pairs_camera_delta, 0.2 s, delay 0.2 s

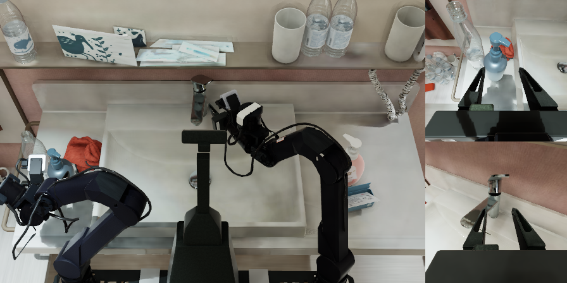R 18 -105 1489, -45 -59 67, 89 -39 25, 42. L -418 90 1394, -1 -42 91, 100 -1 0, 60. Camera 1404, 0 -56 -83

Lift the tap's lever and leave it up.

R: position x=+28 y=+39 z=-37 rotation rx=-0.5 ry=-0.3 rz=-0.4 grip=+8 | L: rotation rx=+0.0 ry=+0.0 rz=+0.1 grip=+1
